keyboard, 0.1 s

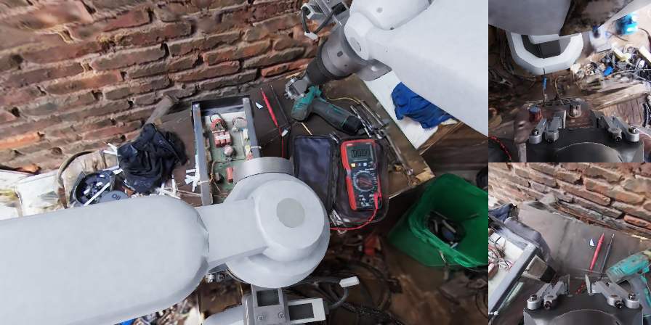R 97 529 419, -28 90 33, 76 0 65, 25. L -26 551 55, -18 98 -3, -98 -18 -11, 39. Camera 772, 0 90 43, 100 0 0

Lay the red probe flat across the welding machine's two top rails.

R> a1 f21 w16 e3 x1 L> a8 r3 s2 l3
